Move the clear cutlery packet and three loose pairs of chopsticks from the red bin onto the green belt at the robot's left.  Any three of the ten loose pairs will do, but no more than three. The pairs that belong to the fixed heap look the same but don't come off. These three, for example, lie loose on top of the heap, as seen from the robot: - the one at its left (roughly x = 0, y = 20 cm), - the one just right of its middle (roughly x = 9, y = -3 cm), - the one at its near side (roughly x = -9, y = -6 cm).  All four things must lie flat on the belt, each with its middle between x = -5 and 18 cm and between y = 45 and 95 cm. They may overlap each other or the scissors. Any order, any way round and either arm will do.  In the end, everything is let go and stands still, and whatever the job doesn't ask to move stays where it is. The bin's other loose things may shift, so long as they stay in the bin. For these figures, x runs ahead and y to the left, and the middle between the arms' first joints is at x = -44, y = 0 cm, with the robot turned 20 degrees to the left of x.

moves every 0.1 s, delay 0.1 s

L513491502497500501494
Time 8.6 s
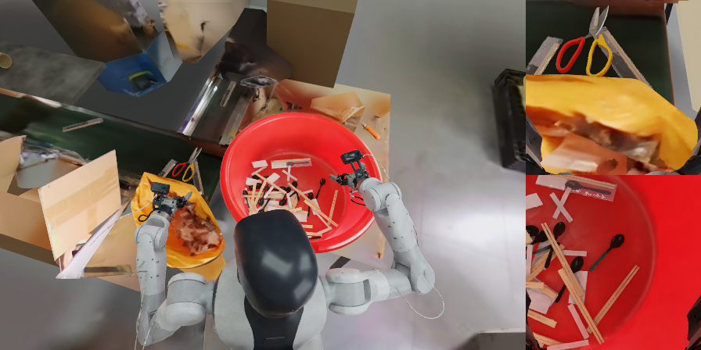C560 R586747398474560576594499533127e635755297 L412768387517527595598499483126e409782256

L527482504494499502494
L542469505491500503488
L547465506487500505491
L550459507486501505486
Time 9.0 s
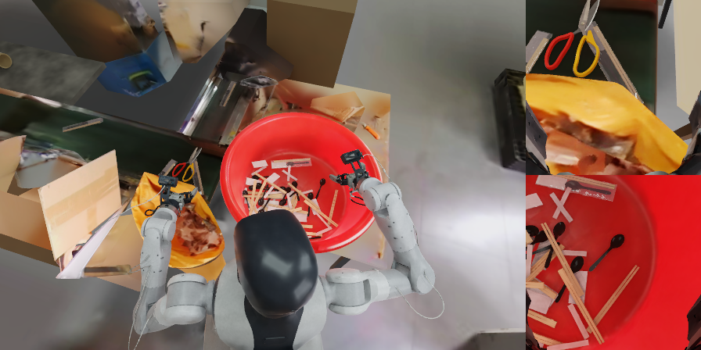C560 R586747398474560576594499533127e635755297 L422762388513540591599499486116e404779267

L550458507487501506490
L544464507487500506486e474439577
L537471507486500506490e466408558
L528481506485499507486
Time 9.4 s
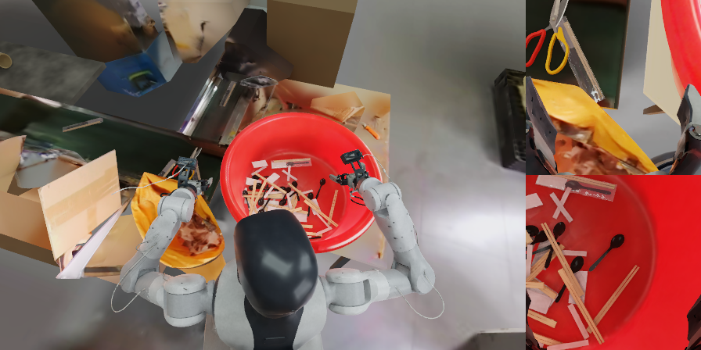C560 R586747398474560576594499533127e635755297 L441749390511559580599501486100e392760296

L521487505485497508490
L523491505484497507486e504412532
L523495506484497507490e515419530
L523498507484497508486e525430528
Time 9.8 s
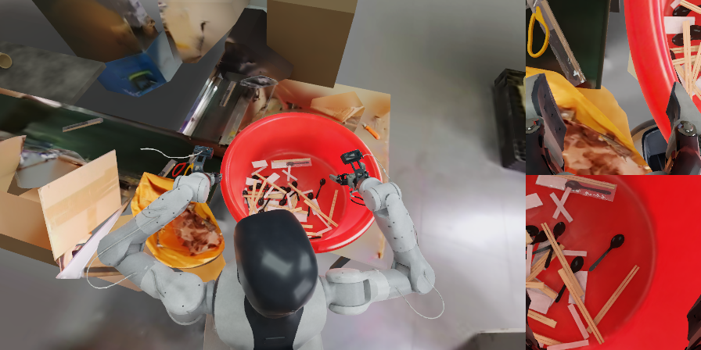C560 R586747398474560576594499533127e635755297 L452745391505577564599504487083e389727311

L523500507485497508490
L523505506485497506486
L523507506485498506490
L523509505485498506486
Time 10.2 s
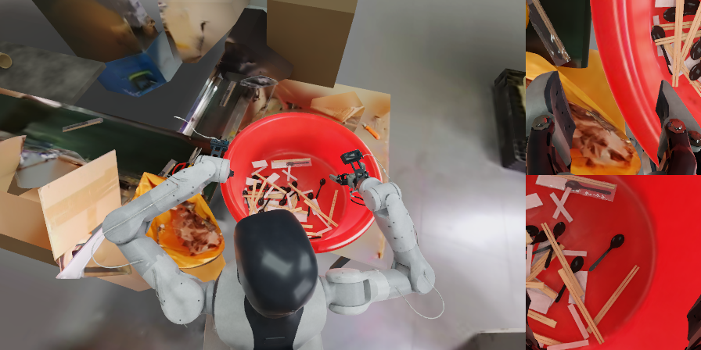C560 R586747398474560576594499533127e635755297 L463747392497590544599509488066e401705322

L523509505485497506490
L522511506491497504486
L520512507497498503490
L522516505505500499489e511497505
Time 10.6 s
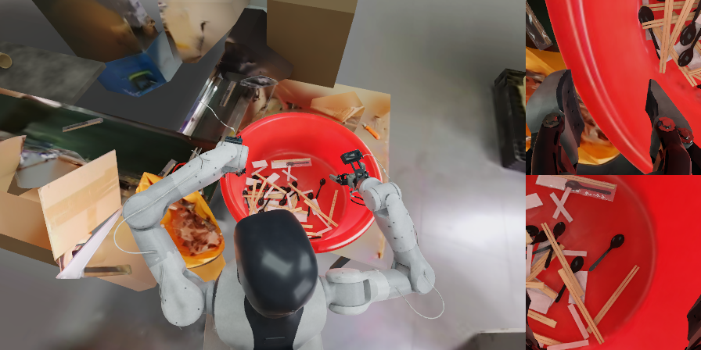C560 R586747398474560576594499533127e635755297 L473751394491595529599512489050e415695329

L523518505512502496493e499501500
L519520502515502497500
L519522500515502496500
L519525499514503496500
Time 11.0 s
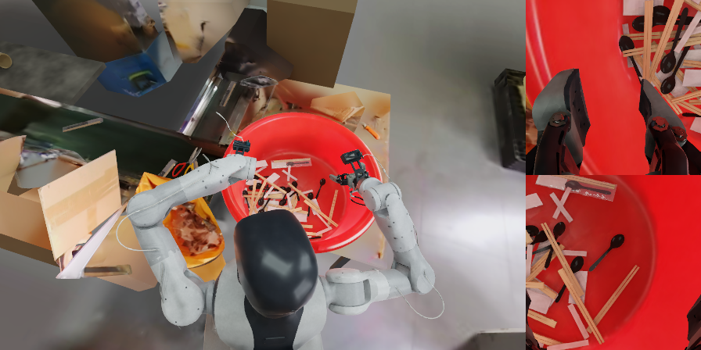C560 R586747398474560576594499533127e635755297 L482758397496589545599509490041e417695330

L511524502515502498500
L508527502510501500500
L507530499504501501500
L504519499
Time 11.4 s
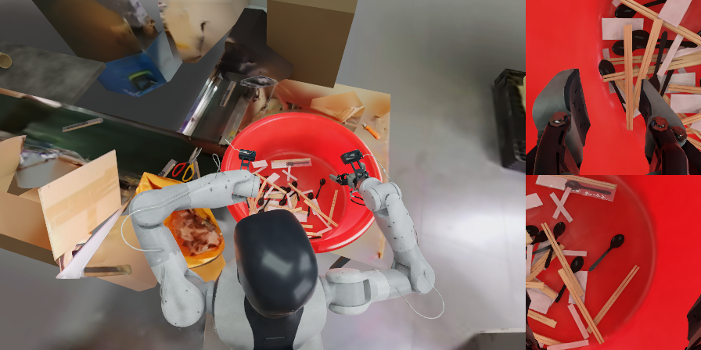C560 R586747398474560576594499533127e635755297 L488767398501581559599506489041e420690329

L502518498
L503518500e511498503
L503520499e513496503
L500509502
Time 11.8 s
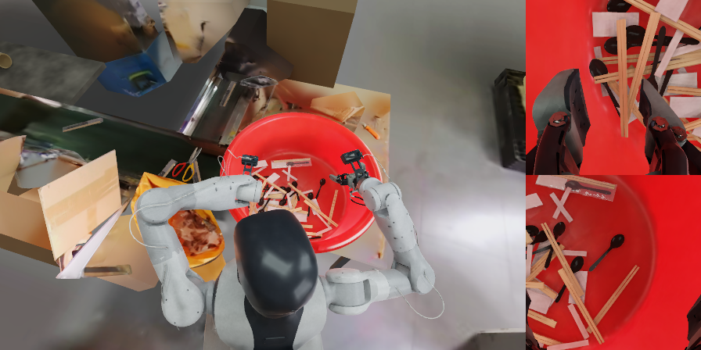C560 R586747398474560576594499533127e635755297 L490775397502581559599506489041e423691331

L500508501
L500509501
L500511499e510492499
L500509500e513488498
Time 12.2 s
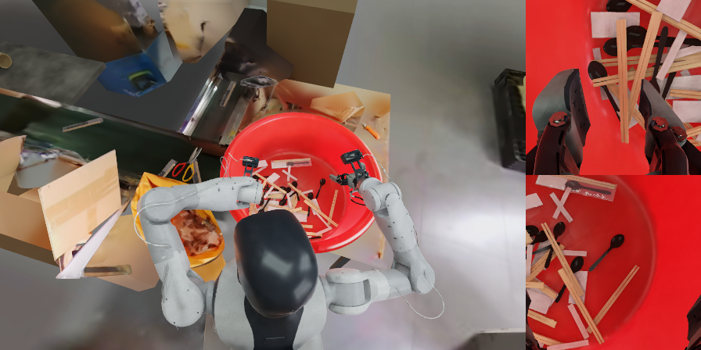C560 R586747398474560576594499533127e635755297 L491778397502581559599506489041e425691332

L498506502
L498507501
L500508500e510493499
L500506500e510492498
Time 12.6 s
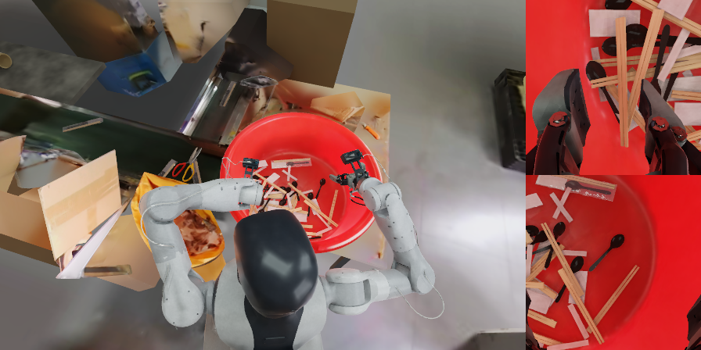C560 R586747398474560576594499533127e635755297 L491781397502581559599506489041e428689332

L498500502
L498499502
hold
hold
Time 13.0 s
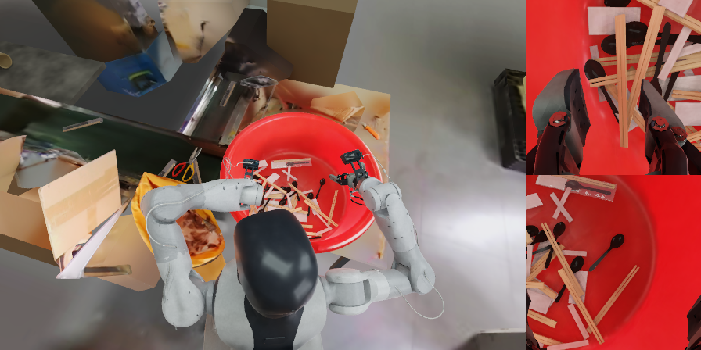C560 R586747398474560576594499533127e635755297 L490782398501581559599507489041e431688332

hold
L500510503498500500500
L501519506495499500500
L500526507492499500494
L500526508491499500494e521505507
L499526507491499501494e522505507
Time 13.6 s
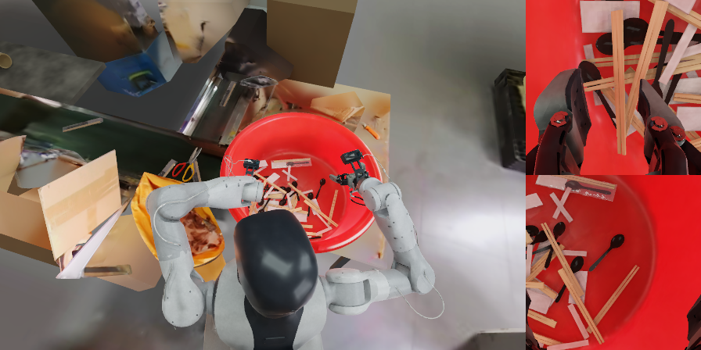C560 R586747398474560576594499533127e635755297 L491789400502585552599505489038e434690334

L498525508492499502500
L499527507492499501500
L500528506491499500500
L499526505491499500500
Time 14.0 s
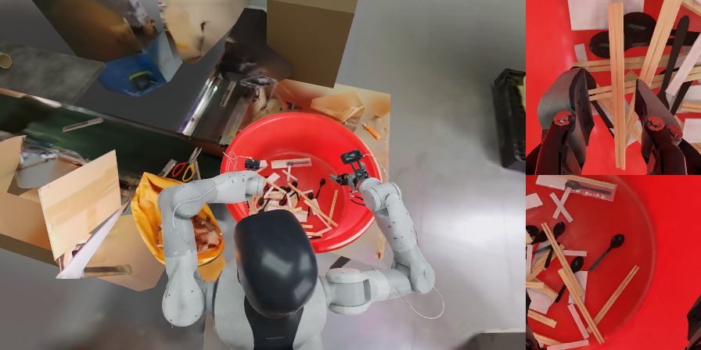C560 R586747398474560576594499533127e635755297 L491799402501591541599504489034e441694337

L499525505492499501500
L499521503493499501500
L500518502493499500500
L499513502496500500500
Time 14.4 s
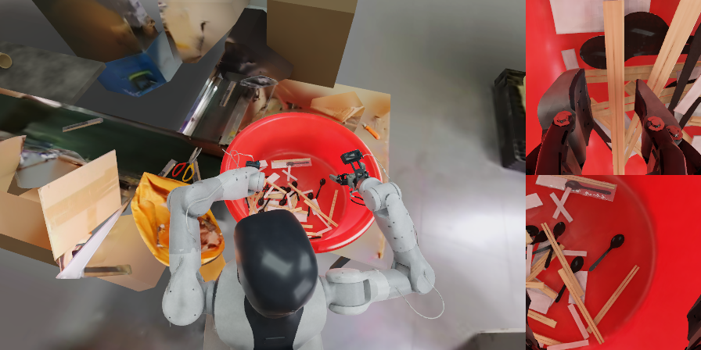C560 R586747398474560576594499533127e635755297 L491808403500595530599503490034e446701340

L499511502
L500506500500500500467
L500503499500500500467
L500501499500500500480
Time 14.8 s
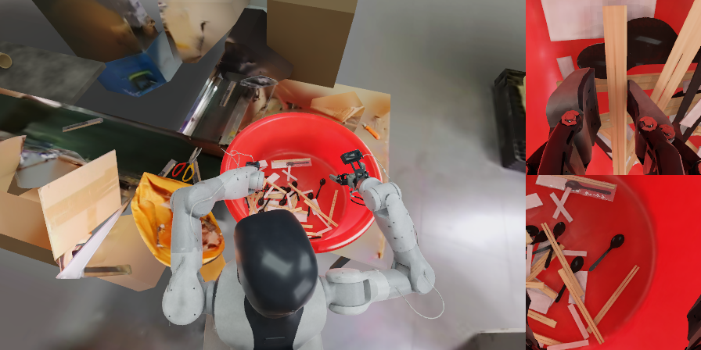C560 R586747398474560576594499533127e635755297 L491811404501596528599502490016e447704341

L499501499500500501490
L498490499500500501490
L498479499500500501490
L497463502
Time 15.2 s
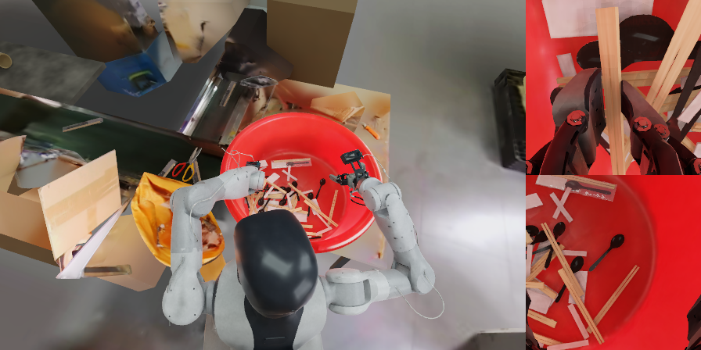C560 R586747398474560576594499533127e635755297 L491809403500596528599503489011e446702340

L497454502e486478491
L494448505e482477490
L492447505
L495467504
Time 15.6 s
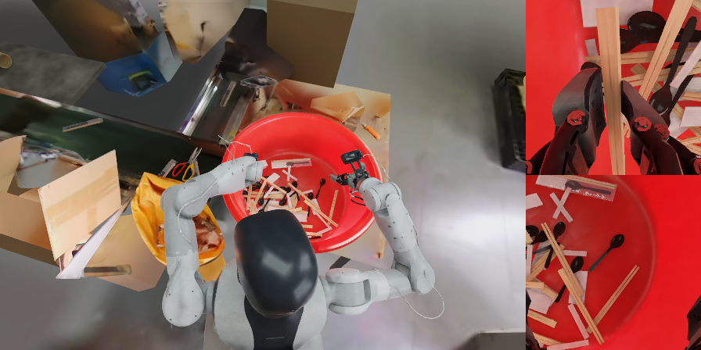C560 R586747398474560576594499533127e635755297 L488791404499596527599504490011e442694337

L499488502
L501500498
L501501498
hold
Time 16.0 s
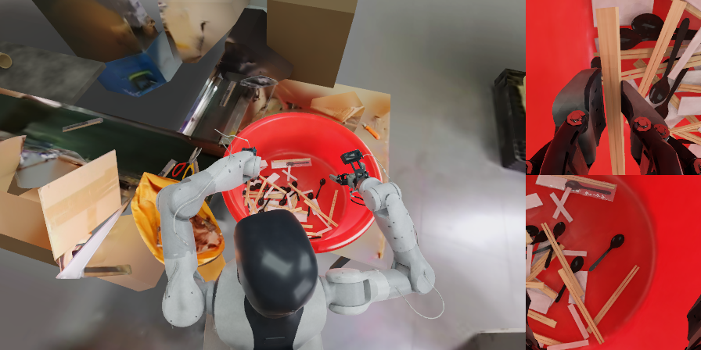C560 R586747398474560576594499533127e635755297 L487785405500596528599503490011e441690335

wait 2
L498481501
L496462503
L493446508502500501490
L491441509
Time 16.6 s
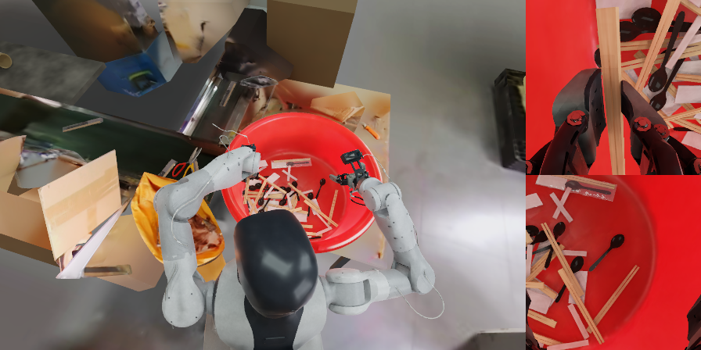C560 R586747398474560576594499533127e635755297 L486776405499596527599504489011e440686333

L486441512503500501490e492484488
L480444516503499502490e490489490
L477455518502499500490
L473464520503500501490
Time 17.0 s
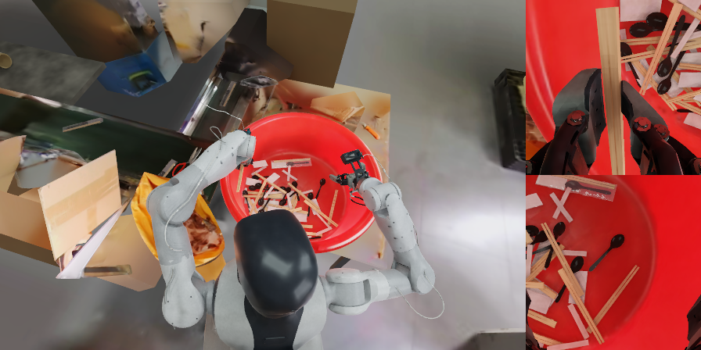C560 R586747398474560576594499533127e635755297 L480755409497596529599506489011e439680328

L470478519503499502490
L473486517
L474493516501500501490
L473496517501500502490
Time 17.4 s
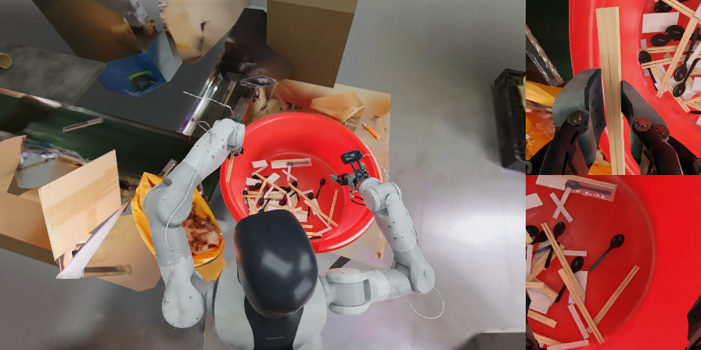C560 R586747398474560576594499533127e635755297 L470746416496595532599508488011e437679327

L473500516501499502490
L473502516502499502490
L473505515
L473506516501499501490
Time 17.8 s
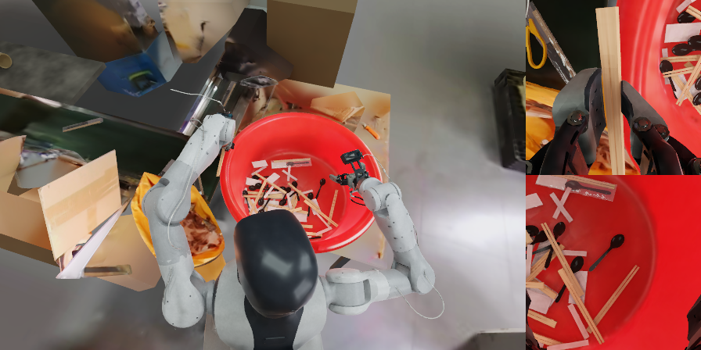C560 R586747398474560576594499533127e635755297 L460746421493594533599511488011e435682329

L473508516502499502490
L474510515
L475512514501500502490
L475514515
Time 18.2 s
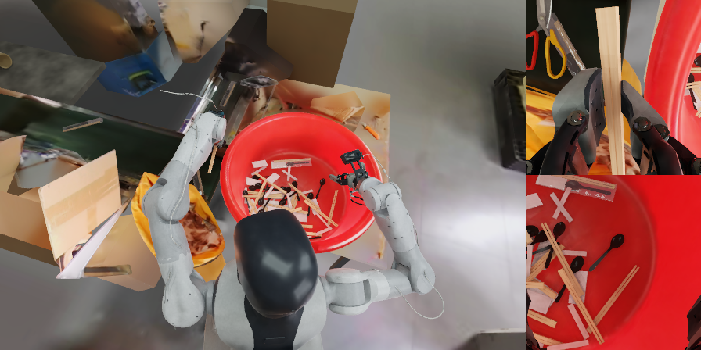C560 R586747398474560576594499533127e635755297 L450749427491593535598514488011e433686331

L476516514502500502490e492516508
L477517513
L482520511501500500490
L482521512501500501490
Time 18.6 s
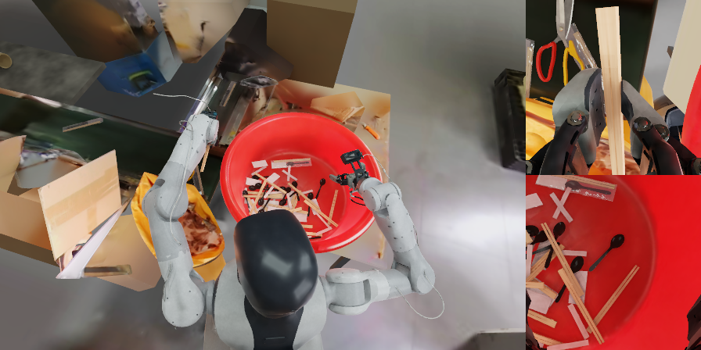C560 R586747398474560576594499533127e635755297 L441755432489592537598516487011e431691334

L481523510501499502490
L482524510501499502490
L485526508501500502490
L486526507502500502490
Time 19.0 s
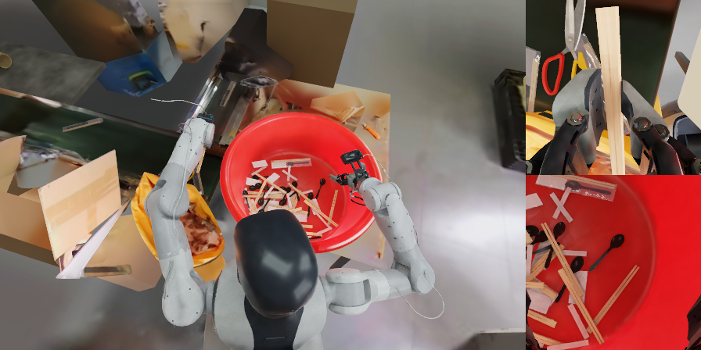C560 R586747398474560576594499533127e635755297 L435764436488592538598518488011e430697336

L489527506501500502490
L489529505500500502490
L490529505501500502490
L490529505501500502490e495519504
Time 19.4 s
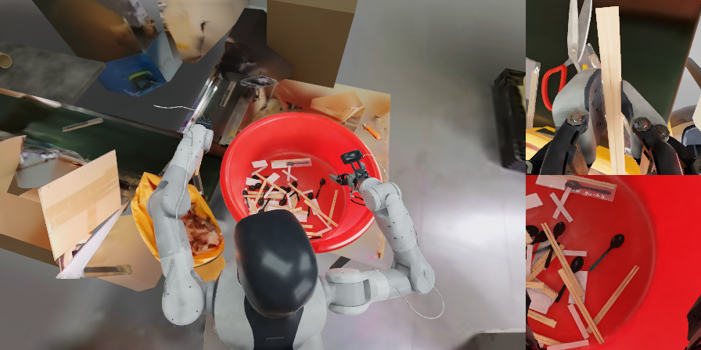C560 R586747398474560576594499533127e635755297 L431775439486591540597521488011e429703338

L490529504e496521504
L493529504501500500490
L492528505
L491528505
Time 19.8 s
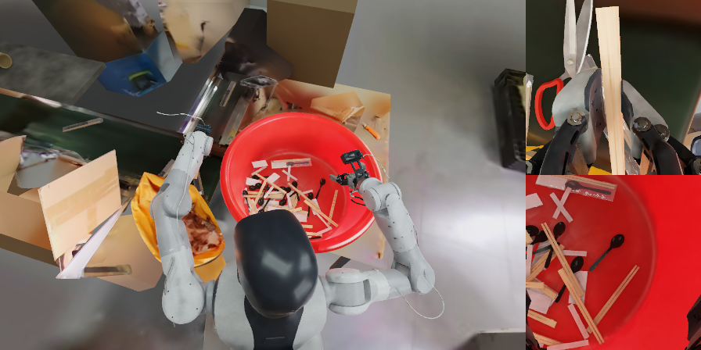C560 R586747398474560576594499533127e635755297 L427786441484590541597523487011e429710340

L490526505
L491522504
L492517504
L494514504
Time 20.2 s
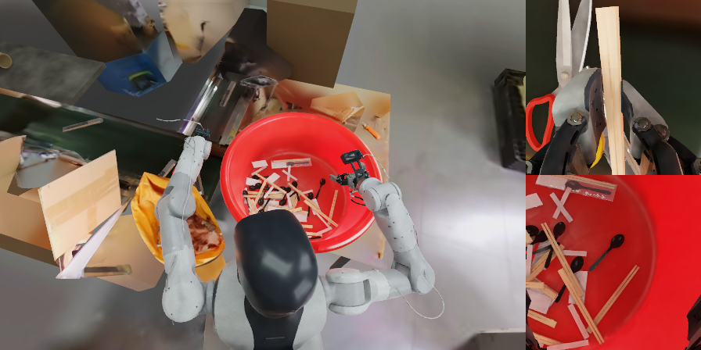C560 R586747398474560576594499533127e635755297 L424795442484590541597523487011e430718341

L496508502500499500514
L498503501500500500514
L500486500500500500511
L501473500
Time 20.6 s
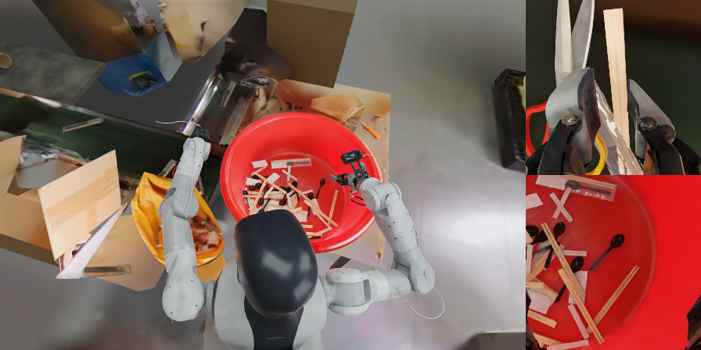C560 R586747398474560576594499533127e635755297 L423798443484590541597523488023e431720342

L501456499
L503448496
L505445494
L506447492e485473489
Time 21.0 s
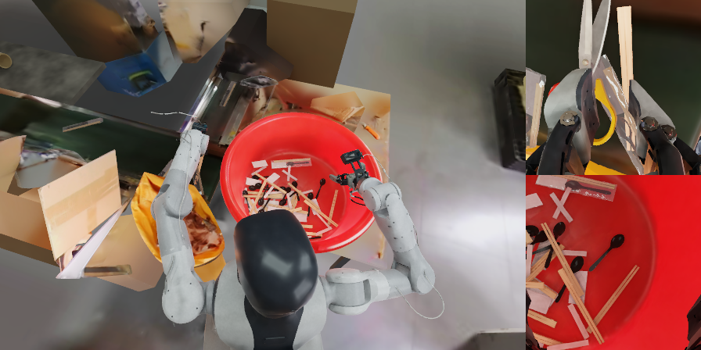C560 R586747398474560576594499533127e635755297 L424781441483590540597523488024e429710340

L504469495e489487493
L506489500
L503501499
L501501500
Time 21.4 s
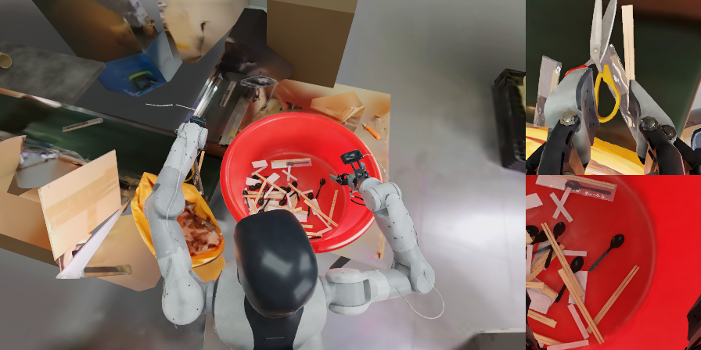C560 R586747398474560576594499533127e635755297 L425771440484590541597523488024e425704337

hold
hold
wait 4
L512490493
L524480486
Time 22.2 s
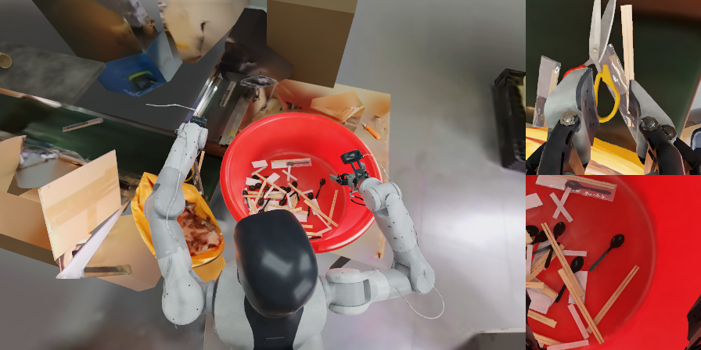C560 R586747398474560576594499533127e635755297 L425770439484590541597523488024e425703337

L534467482501502499505
L536461480502503498505
L537459480502503497505
L537460480502503497500
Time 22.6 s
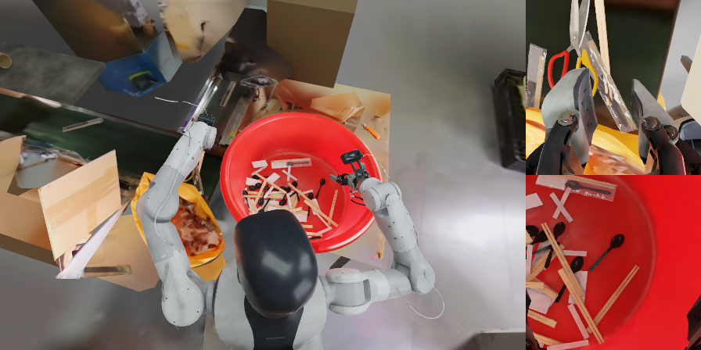C560 R586747398474560576594499533127e635755297 L438758432486590542597521487028e423694332

L531471483502503497500e492487489
L526481486503503497500e490494492
L525490486502503497500
L526492486502504497500
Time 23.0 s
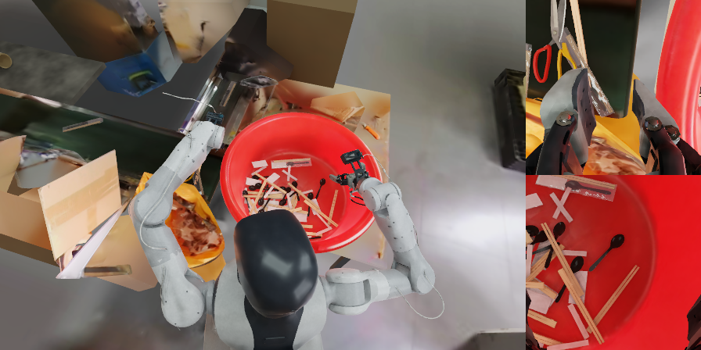C560 R586747398474560576594499533127e635755297 L451748426491589545597518484030e421688328

L525495486503503497500
L524498486503503497500
L526501485502504497506
L525503485502503497506
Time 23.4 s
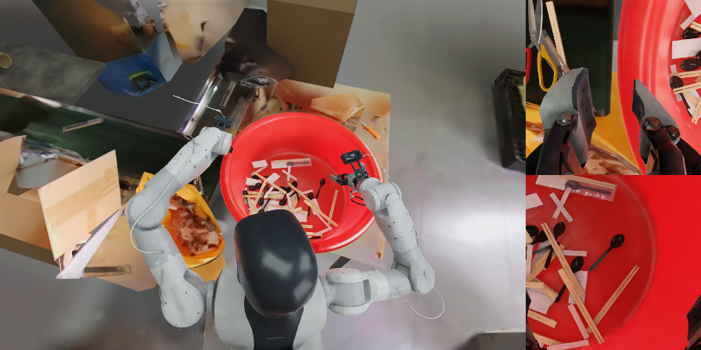C560 R586747398474560576594499533127e635755297 L461747421497587548597514480031e419687326

L525505485502503497505e493506500
L525507486502503497500e493508501
L525510486502503496500
L523512486502503497500
